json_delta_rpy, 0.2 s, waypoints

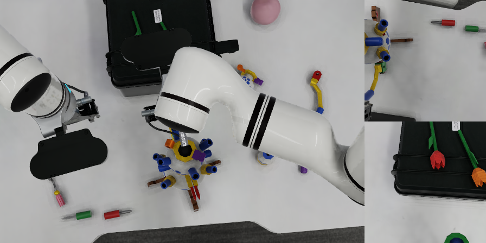R 397 39 192, 24 8 -97, 17 -98 -3, 43. L 377 197 233, 12 2 -99, -25 97 -1, 43. Camera 160 27 977, 27 -1 -96, -5 -100 0

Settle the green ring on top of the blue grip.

{"right": {"position": {"x": 3.3, "y": 2.9, "z": -16.1}, "rotation": {"roll": -1.0, "pitch": -0.4, "yaw": -0.4}, "grip": 0.71}, "left": {"position": {"x": -0.1, "y": 0.2, "z": -0.1}, "grip": 0.71}}
